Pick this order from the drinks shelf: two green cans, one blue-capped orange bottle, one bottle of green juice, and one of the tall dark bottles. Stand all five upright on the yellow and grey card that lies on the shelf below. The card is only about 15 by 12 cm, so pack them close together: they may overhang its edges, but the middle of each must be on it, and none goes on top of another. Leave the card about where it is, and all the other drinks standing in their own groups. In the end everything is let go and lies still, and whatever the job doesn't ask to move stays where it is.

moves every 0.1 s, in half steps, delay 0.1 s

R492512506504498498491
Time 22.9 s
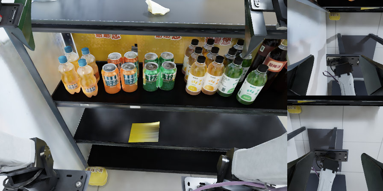C545 R565550330501589545600501494087 L428548336502588547600500496087

R485524513510498497491
R475542521518496497494
R467546528528496496500
R466546536534496496500
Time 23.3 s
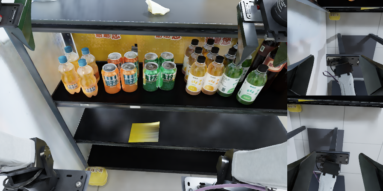C545 R562556331499589546600502498078 L428548336502588547600500496087

R468546546538498498500
R471544554540498500500
R471544556542500500500
R469540558542498500500
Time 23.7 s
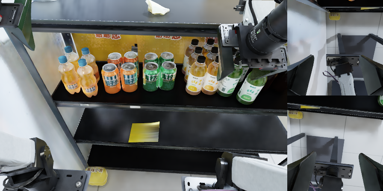C545 R555568333497583556600501503078 L428548336502588547600500496087

R467536558544498500500
R469532558544500502500
R469532558544500504500
R469528558544500504500
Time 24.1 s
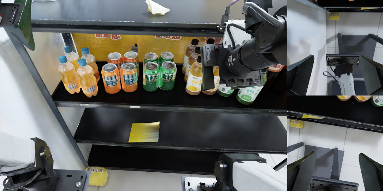C545 R549580338494575566600500508078 L428548336502588547600500496087

R469526558544500504500
R469520558542500506500
R469516558542502506500
R471510558542502508500
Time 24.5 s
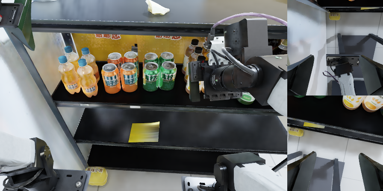C545 R544591342492566574599499512078 L428548336502588547600500496087

R469508556540500508500
R473504556538500508500
R471500556538500508500
R471498554536500508500
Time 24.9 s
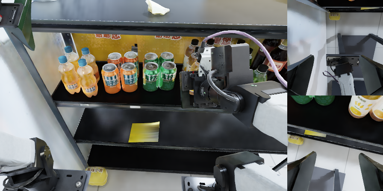C545 R540599347489557581599499514078 L428548336502588547600500496087

R473500552532500508500
R475498549530500508500
R475494547530500508500
R474490543530500508500
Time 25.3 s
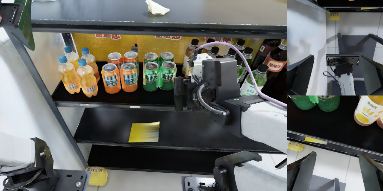C545 R537605351487551585599498517078 L428548336502588547600500496087

R474488541530500508500
R476482543533500510500
R478484541531500510500
R480482537529500510500
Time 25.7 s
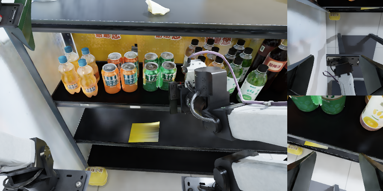C545 R534611354485546587598498518078 L428548336502588547600500496087

R478478537531500510500
R478476535531500510500
R480478533529500508500
R484474533529500510500
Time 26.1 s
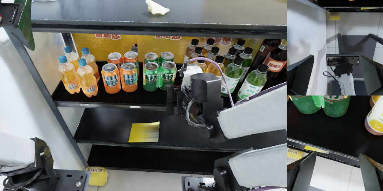C545 R531614357483542589598498519078 L428548336502588547600500496087

R486472533531498510500
R486472537529498508500
R484470543529498508500
R483460549527498509500
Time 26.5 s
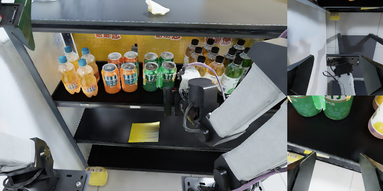C545 R530617360482537591598499520078 L428548336502588547600500496087

R483456551524498507500
R483448553522498507500
R485452549520498507500
R488464541514498505500
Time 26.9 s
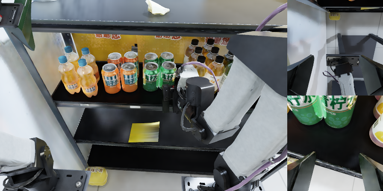C545 R529616364482532593598500519078 L428548336502588547600500496087

R490474537512498503500
R488474537510498503500
R490476533510496501500
R492474529510496503500
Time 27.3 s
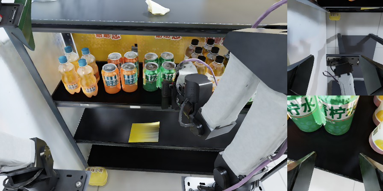C545 R528615367482531593598500519078 L428548336502588547600500496087

R493480520508496502500
R493482516508496502500
R491482517508496502500
R491480517508498502500
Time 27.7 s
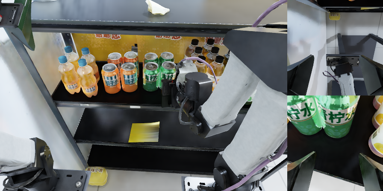C545 R528615368482530594598500519078 L428548336502588547600500496087

R493480516508498502500
R497482512508498502500
R496488506
R500496502
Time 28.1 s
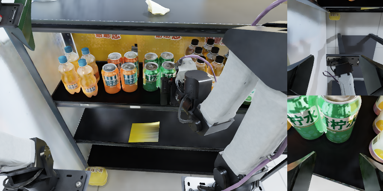C545 R527613370480527594598500520078 L428548336502588547600500496087

hold
hold
hold
hold
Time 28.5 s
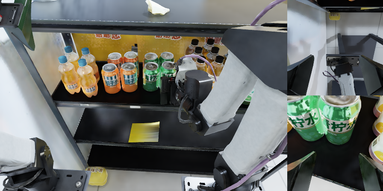C545 R527612370480526594598500521078 L428548336502588547600500496087

R499498514
R498494528
R497488548
R497496550
R498510536490500497500
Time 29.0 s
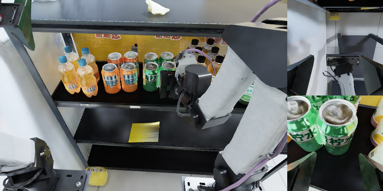C545 R527608377480522596598501520078 L428548336502588547600500496087

R495522524488498495500
R495528518486498495500
R495528518488500497500
R497524514490500497500
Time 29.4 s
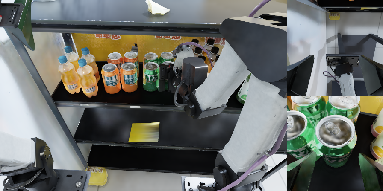C545 R526607383480522595598500520078 L428548336502588547600500496087

R497522510490500497500
R497520510490500499500
R497516514492500498500
R495516514492500498500
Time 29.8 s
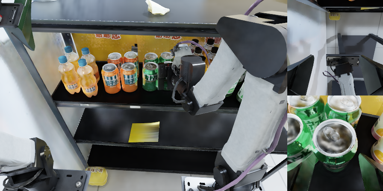C545 R525608385480523595598500520078 L428548336502588547600500496087

R495516512492500498500
R494516506492498498500
R496516500492498498500
R496518496492498498500
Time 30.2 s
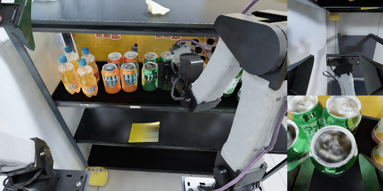C545 R525608388481523595598500520078 L428548336502588547600500496087

R496518496492498498500
R496516496492498498500
R496516496492498498500
R496516496492500498500
R496514496494500500500
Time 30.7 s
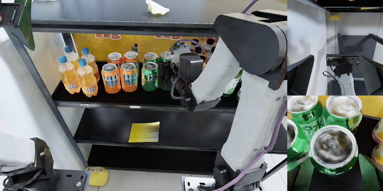C545 R525609388481524595598500520078 L428548336502588547600500496087

R498510496
hold
hold
hold
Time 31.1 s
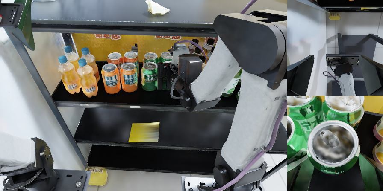C545 R525610387481527594598500520078 L428548337502588547600500496087

hold
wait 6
R500496500500500500460
R500498500500500500460
R502496500502500500460
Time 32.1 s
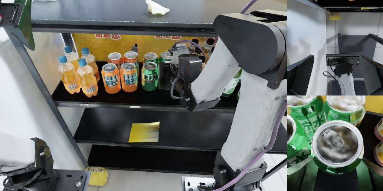C545 R525610387480527594598500521064 L428548337502588547600500496087

R502496500502500500460
R502496500500500500460
R502482498
R504468494
R507458478
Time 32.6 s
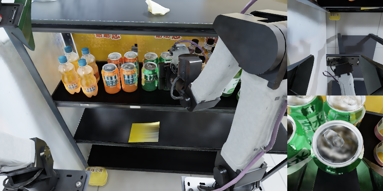C545 R525610387480528594598500521065 L428548337502588547600500496087

R508450464504502500490
R507450444510506501490
R504450434516510503490
R496450430518514505490
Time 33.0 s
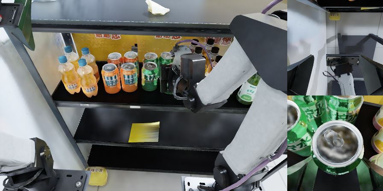C545 R526610379481533592598499520065 L428548337502588547600500496087

R494448434520518505490
R491442440522522507490
R491442442522526507490
R493450444520528507490
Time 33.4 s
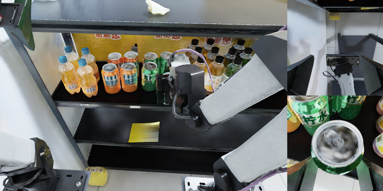C545 R522608365484532593598497518065 L428548337502588547600500496087

R497458444518532507490
R501468446516534507490
R503476446514536507490
R503490450512538507490
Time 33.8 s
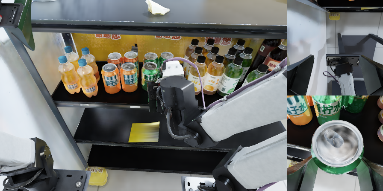C545 R516606354489529595599495513065 L428548337502588547600500496087

R503504452510540507490
R506526464508542508490
R507544474506542506490
R505548490506542508490
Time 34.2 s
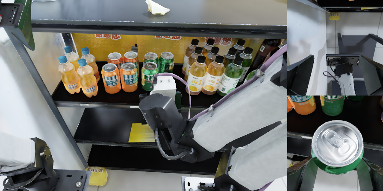C545 R513612345498529596600494504065 L428548337502588547600500496087

R494540502511540511490
R489540511515536515490
R491546511515534511490
R497550510515532509490
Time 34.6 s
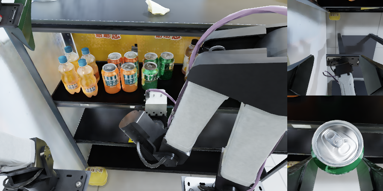C545 R510624343510532594599493492065 L428548337502588547600500496087

R495546514517530509490
R497550516516528507490
R503554514516526501490
R505556514516524499490
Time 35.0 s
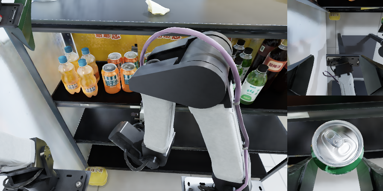C545 R507636344517533593598498483065 L428548337502588547600500496087

R507554516516524497490
R511556515516522495490
R515556515516522491490
R519556515515520489490
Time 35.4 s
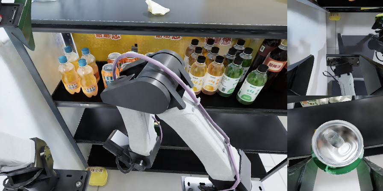C545 R503649346522533592597501476065 L428548337502588547600500496087

R523556517515520487490
R525556519515520485490
R527556519515520485490
R533530514515516483490
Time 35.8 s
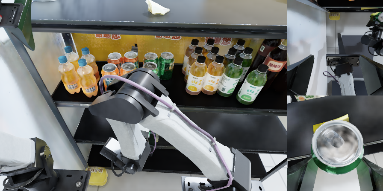C545 R500662348526534591596503471065 L428548337502588547600500496087

R539524514515516481490
R543520514515516479490
R537524514513516481490
R541512510513514479490
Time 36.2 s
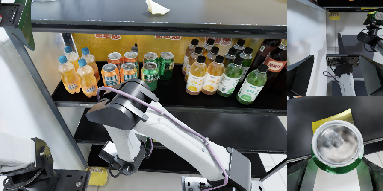C545 R498671350529533590595505468065 L428548337502588547600500496087

R544506508513512479490
R544504508513512477490
R544504508513512477490
R543502510513512477490
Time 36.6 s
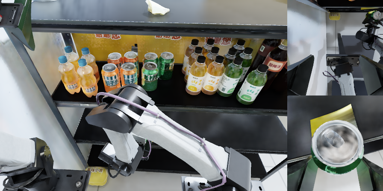C545 R497675350530534589594505466065 L428548337502588547600500496087

R542498508513510477490
R544498508513510477490
R546498507513510477490
R544496508513510477490
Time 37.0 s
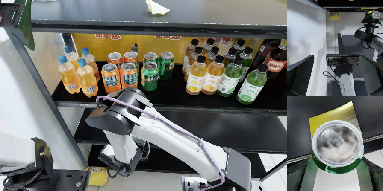C545 R497678351531534589594506465065 L428548337502588547600500496087

R544490508513510477490
R542484506513510477490
R544480504513510477490
R546480503513508477490
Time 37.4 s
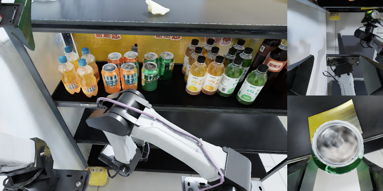C545 R497680351532534589593506464065 L428548337502588547600500496087

R546480503513508477490
R546480503513508477490
R544482504513508477490
R538484502511506479490
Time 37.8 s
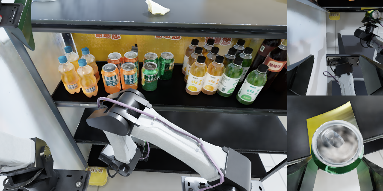C545 R499679352534532589593504463065 L428548337502588547600500496087

R526486501509504485490
R512486501508502492490
R506490502
R502494500
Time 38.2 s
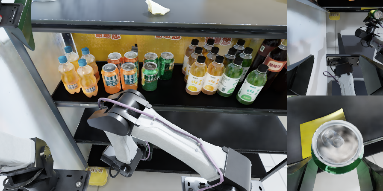C545 R502678352538526589592499461065 L428548337502588547600500496087

hold
R496500500
R496500500
R496502500
hold
R496500500
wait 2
R496502500
R498502508
R505502518
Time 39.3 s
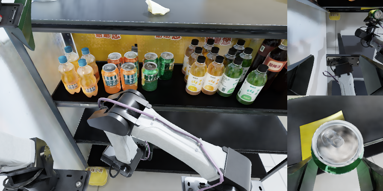C545 R503677352538524589592499461065 L428548337502588547600500496087

R509502526
R516504531
R514506533
R508508536
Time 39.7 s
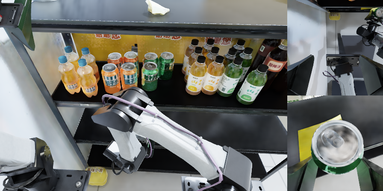C545 R505677356540523589592498460065 L428548337502588547600500496087

R504506542496496506490
R504506546498494508490
R507504556498494508490
R509506564498492508490
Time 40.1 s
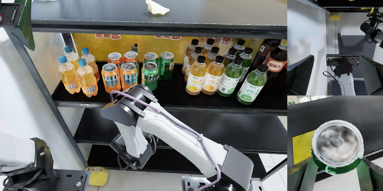C545 R509677362542523588591496458065 L428548337502588547600500496087

R508504572498492508490
R504500580501490510490
R499498586503488512490
R489496589507486516490
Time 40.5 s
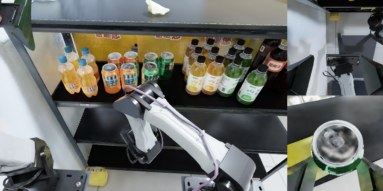C545 R517679370545525586589491456065 L428548337502588547600500496087

R478494571507484516490
R473496562507484516490
R473498556507484516490
R471500558509484516490
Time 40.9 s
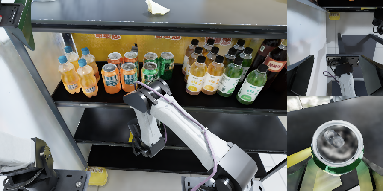C545 R520680378545526585589490456065 L428548337502588547600500496087

R473496552509486518490
R472498546509486518490
R470498540511486517490
R466502540511486517490
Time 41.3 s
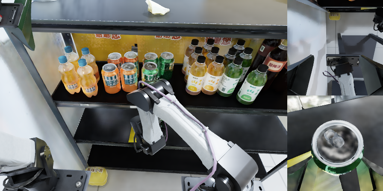C545 R522682381545527585589489456065 L428548337502588547600500496087

R466504536511488517490
R468504534511488517490
R468504534513488517490
R470504530511488517490
